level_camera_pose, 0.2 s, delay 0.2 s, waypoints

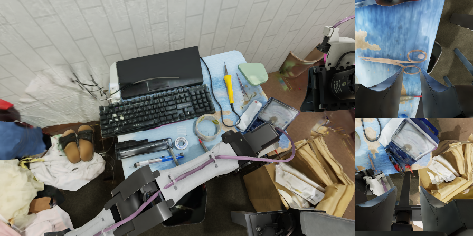R 342 441 227, -3 92 40, 100 -1 8, 35. L 196 678 140, 36 92 16, 41 0 -91, 27. Camera 697, 0 92 40, 100 0 0
R585610307497592540600499508035 L549670285536592516541500409027

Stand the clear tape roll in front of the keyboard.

R585610307497592540600499508036 L549670285535592516541500409000
